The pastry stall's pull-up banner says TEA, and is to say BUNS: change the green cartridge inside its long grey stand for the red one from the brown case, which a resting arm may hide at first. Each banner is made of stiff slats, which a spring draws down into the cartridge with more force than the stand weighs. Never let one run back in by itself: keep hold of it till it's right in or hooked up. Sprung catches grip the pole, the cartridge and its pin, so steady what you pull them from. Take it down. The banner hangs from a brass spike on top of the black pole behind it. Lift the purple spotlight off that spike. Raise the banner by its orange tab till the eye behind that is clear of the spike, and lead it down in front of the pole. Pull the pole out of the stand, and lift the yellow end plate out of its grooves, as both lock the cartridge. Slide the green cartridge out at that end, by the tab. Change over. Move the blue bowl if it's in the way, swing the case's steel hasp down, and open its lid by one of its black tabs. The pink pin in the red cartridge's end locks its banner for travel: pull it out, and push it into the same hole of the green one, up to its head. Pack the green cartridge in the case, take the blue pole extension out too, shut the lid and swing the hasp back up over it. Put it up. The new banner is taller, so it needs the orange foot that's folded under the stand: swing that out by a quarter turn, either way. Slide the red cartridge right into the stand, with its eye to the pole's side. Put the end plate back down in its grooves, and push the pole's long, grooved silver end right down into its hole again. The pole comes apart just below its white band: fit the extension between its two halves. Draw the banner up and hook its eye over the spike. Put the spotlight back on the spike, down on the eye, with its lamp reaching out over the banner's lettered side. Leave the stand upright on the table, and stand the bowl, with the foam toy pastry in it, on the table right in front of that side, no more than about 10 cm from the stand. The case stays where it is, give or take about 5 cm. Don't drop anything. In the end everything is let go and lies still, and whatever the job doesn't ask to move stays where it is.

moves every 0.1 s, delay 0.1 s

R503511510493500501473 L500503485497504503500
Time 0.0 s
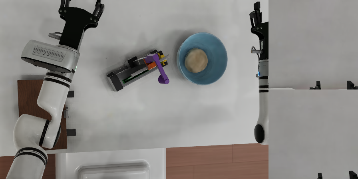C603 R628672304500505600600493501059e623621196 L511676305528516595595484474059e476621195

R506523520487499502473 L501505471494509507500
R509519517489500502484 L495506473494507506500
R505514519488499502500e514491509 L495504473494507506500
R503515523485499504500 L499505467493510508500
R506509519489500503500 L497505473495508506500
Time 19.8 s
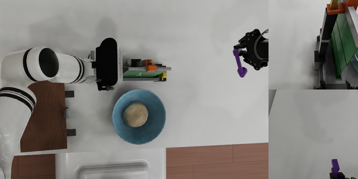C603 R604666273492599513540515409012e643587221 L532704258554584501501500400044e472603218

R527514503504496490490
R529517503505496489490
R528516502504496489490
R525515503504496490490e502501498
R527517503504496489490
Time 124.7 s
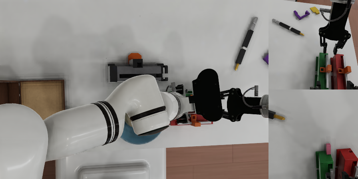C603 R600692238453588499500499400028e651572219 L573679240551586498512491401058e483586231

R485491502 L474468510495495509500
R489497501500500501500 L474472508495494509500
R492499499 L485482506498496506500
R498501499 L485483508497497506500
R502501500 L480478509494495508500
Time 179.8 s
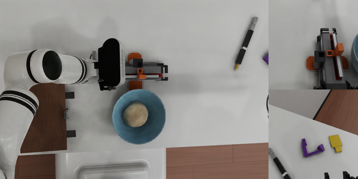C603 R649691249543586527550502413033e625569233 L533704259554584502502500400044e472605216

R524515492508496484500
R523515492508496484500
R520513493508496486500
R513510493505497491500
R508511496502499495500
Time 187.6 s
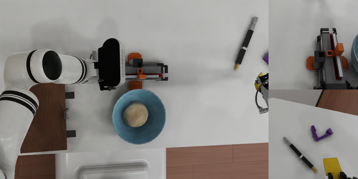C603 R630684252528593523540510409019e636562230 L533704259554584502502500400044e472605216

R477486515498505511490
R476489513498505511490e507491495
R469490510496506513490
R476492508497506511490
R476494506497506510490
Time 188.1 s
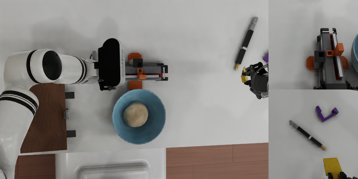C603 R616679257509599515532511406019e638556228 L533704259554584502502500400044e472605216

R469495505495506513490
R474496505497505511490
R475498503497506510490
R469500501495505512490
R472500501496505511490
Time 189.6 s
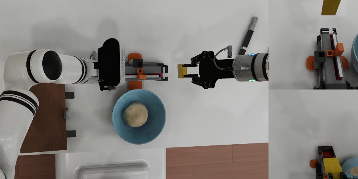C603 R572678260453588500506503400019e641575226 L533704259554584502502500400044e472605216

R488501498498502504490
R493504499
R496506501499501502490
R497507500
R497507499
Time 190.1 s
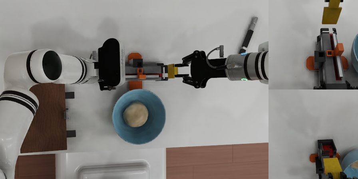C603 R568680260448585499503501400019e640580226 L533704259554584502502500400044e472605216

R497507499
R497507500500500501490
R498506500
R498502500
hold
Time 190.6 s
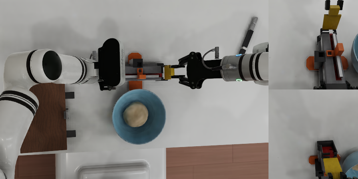C603 R567683260447585499503500400019e639584225 L533704259554584502502500400044e472605216

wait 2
R501502501500501501490
R502504501499501502490
R502506500
R500506499
R500507499
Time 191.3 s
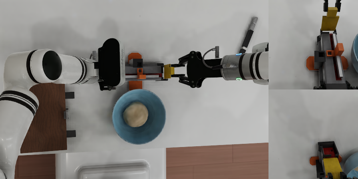C603 R567684260445584499502500400019e639586225 L533704259554584502502500400044e472605216

R500507499
R500505500
R500505500
R500506500
R500506500
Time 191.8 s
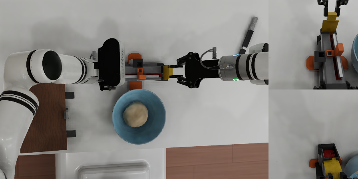C603 R567688260445584498502500400019e637588224 L533704259554584502502500400044e472605216

R500506500
R500507500
R500506500
R500506500
R500506500
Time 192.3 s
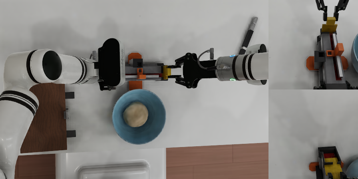C603 R567691260445584498502500400019e635591224 L533704259554584502502500400044e472605216

R500506500
R500506500
R500507500
R500506500
R499506500
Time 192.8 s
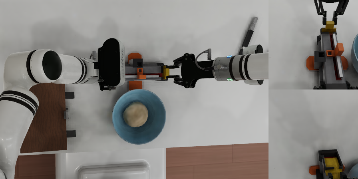C603 R567694260445584498503500400019e634593223 L533704259554584502502500400044e472605216

R499506500
R500506500
R500503500
hold
hold
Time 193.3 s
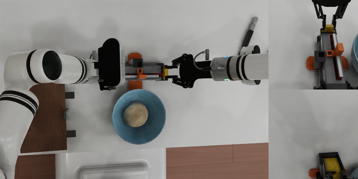C603 R567697260445584498502500400019e632595223 L533704259554584502502500400044e472605216

hold
R500500500500500500515
R500500500500500500515
R500500500500500500512
hold
hold
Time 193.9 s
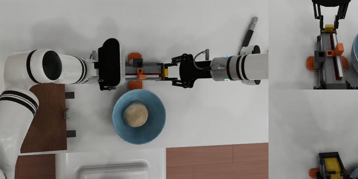C603 R567697260445584498502500400032e633595223 L533704259554584502502500400044e472605216

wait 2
R509487500
R518474501501499499500
R529478507506495493495
R531487510509492488495
R528489512511490486500
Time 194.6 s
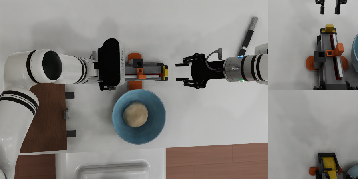C603 R575690260450587499506503400030e639587224 L533704259554584502502500400044e472605216

R527490513511490486500
R526491512511489486500
R526491512511489485500
R525490512511489486500
R525490512512489486500
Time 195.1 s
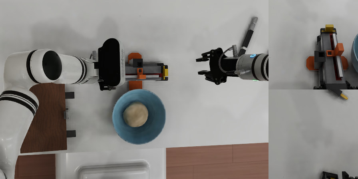C603 R588686264474596509526516405029e639572228 L533704259554584502502500400044e472605216

R526491512511489486500
R524492511511488486500
R524495511511489486500
R523498509511488486500
R523502509511488486500
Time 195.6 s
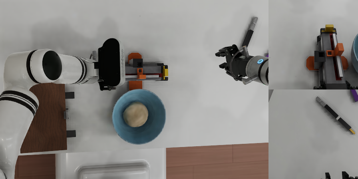C603 R602683269496597524547523415029e635563231 L533704259554584502502500400044e472605216

R522506506510488485500
R522510505509489486500
R522513504509489486500
R524515503509490485500
R522515502509489486500
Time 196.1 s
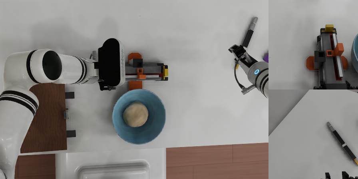C603 R614687273515589542568522430029e632569232 L533704259554584502502500400044e472605216

R522515502510489486500e500534494
R523515503510490486500
R522515502509491486500
R522514503509490486500
R521515503509490487500
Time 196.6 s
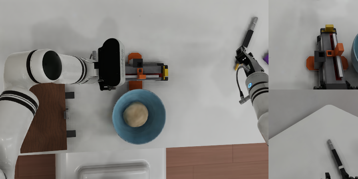C603 R626694276527575561584513447029e629585229 L533704259554584502502500400044e472605216

R520514502509492488500
R512509500506494492500e483519495
R506510500503497496500e481511499
R502509507502497497500
R501510505501498498500
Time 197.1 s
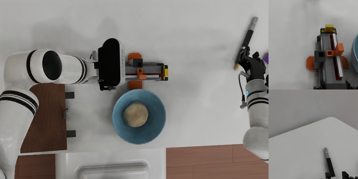C603 R634699277531563571590504457029e624597225 L533704259554584502502500400044e472605216

R503509501
R502508501500499499500e484505500
R502507502501498498500e481505500
R498505505501497498500
R500506503
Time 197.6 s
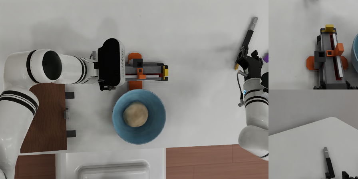C603 R635703279531561573591502459029e618601224 L533704259554584502502500400044e472605216

R502505501501499499500
R501503500e489503500
Re489499502
R497498502
R498499502
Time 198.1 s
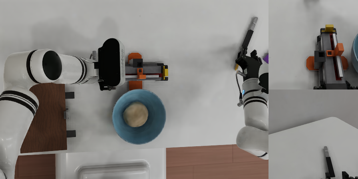C603 R636705279531560574592502460029e615603223 L533704259554584502502500400044e472605216

hold
hold
hold
hold
hold
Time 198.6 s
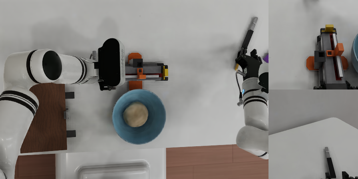C603 R636705279531560574592502461029e615603223 L533704259554584502502500400044e472605216

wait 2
R502505506
R504509511
R505509510499501500500
R503507505e494504498
R503505504e493504497
R501505506
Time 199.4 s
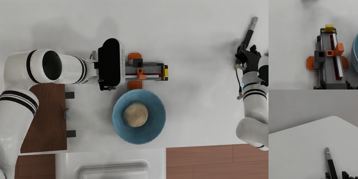C603 R637708283531561573591502460029e614605221 L533704259554584502502500400044e472605216

R502505506
R503506503
R503506503
R503505504
R503503501
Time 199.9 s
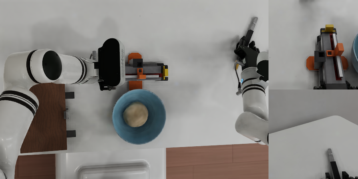C603 R638710287531561573592502460029e613607219 L533704259554584502502500400044e472605216

R502502499500500500472
R501501499500500500472
R501501499500500500485
R501501499500500500488
R501501499500500500488
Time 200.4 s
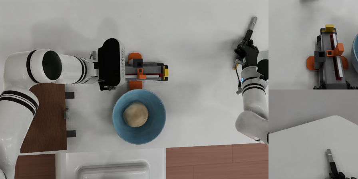C603 R638711287531560574592502460013e614608219 L533704259554584502502500400044e472605216

R501501499500500500488
hold
Re495500501
Re495499501
R498501500
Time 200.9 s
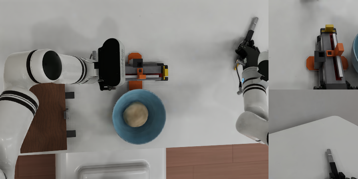C603 R639711287531560574592502460013e613608218 L533704259554584502502500400044e472605216

R498501500
hold
hold
hold
R497482499499501501490
R496463498498501502490
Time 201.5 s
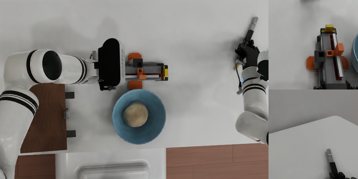C603 R638711286531561573592502460013e613606220 L533704259554584502502500400044e472605216

R489454504497504505490
R482458505495507509490
R475468501493508512490
R477473499492510512490
R477476499492510512490
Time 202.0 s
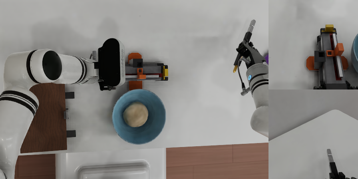C603 R627696282526575561586511450013e610581234 L533704259554584502502500400044e472605216

R476476499493509512490
R477476498492510512490
R477476497491510513490
R476476499492510513490e502463498
R477477498492511512490e496467496
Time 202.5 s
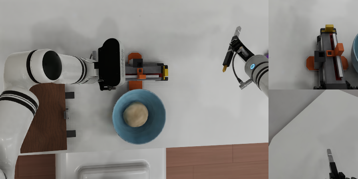C603 R611686279513589544573521435013e608560236 L533704259554584502502500400044e472605216

R476478497492512513490
R475477498492511513490
R475478499492511513490
R470479501493509512490
R470484496492506511490
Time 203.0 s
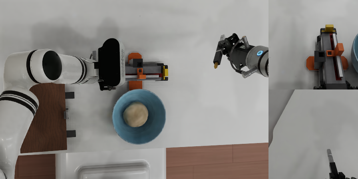C603 R596676275496596527552525418013e593548232 L533704259554584502502500400044e472605216

R471487496491507512490
R472490497491508512490
R472493497492508512490
R472497495491509512490
R471499496491510512490
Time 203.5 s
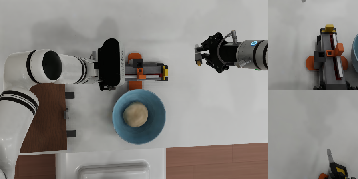C603 R579671271475596512535520408013e588549231 L533704259554584502502500400044e472605216

R470500496491510512490
R469501495491510513490
R469501496491510513490
R471501496491510512490
R483501499495506507490
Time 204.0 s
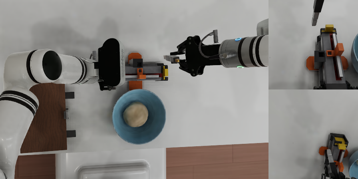C603 R561671267453588501515510402013e592556234 L533704259554584502502500400044e472605216

R486501499496505506490
R484501500495506507490
R485502499495506506490
R490502501497505504490
R494505502498504503490
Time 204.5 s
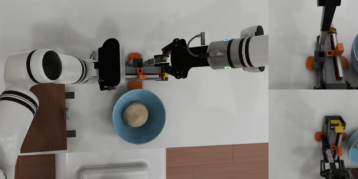C603 R552671265442582498507503400013e595561235 L533704259554584502502500400044e472605216

R498508503499503501490
R500509502
R500508503500502500490
R501509504
R501509504500502500490
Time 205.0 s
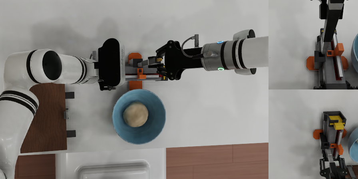C603 R549674264439579497505500400013e596565235 L533704259554584502502500400044e472605216

R501507504
R502504504
R503502504
R503502505
R503502505
